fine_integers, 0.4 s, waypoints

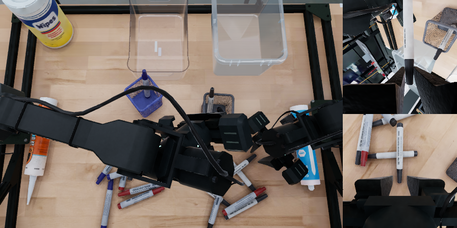R -101 -223 46, -23 33 -91, 83 56 0, 28. L -33 -91 245, 53 -62 -58, 13 73 -67, 12. Camera -147 8 773, 22 0 -98, -1 -100 0
-10120,-22314,4641,-12888,-24403,-2657,2780,-3328,-9063,24500,-1121,23799,-9775,1220

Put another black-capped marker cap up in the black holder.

-10112,-22281,4660,-12869,-24413,-2662,2816,2787,-8531,26009,3755,20670,-5698,0
